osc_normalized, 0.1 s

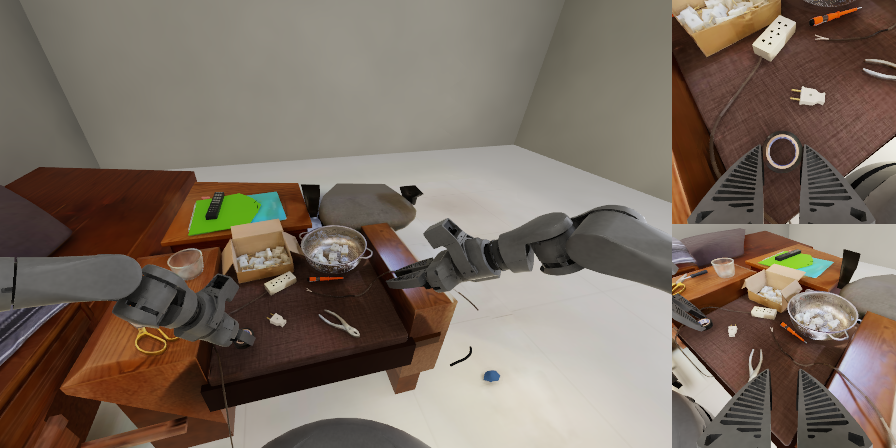R 540 -126 186, 46 58 -68, 79 -61 1, 35. L 475 272 37, 40 -14 -91, -33 -95 0, 51. Base. Camera 38 27 668, 84 0 -54, 0 -100 0

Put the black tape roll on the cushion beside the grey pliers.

[-0.004, 0.002, -0.006, 0.000, 0.000, 0.000, 0.40, 0.002, 0.003, -0.026, 0.003, -0.002, 0.001, 0.33, 0.000, 0.000, 0.000]
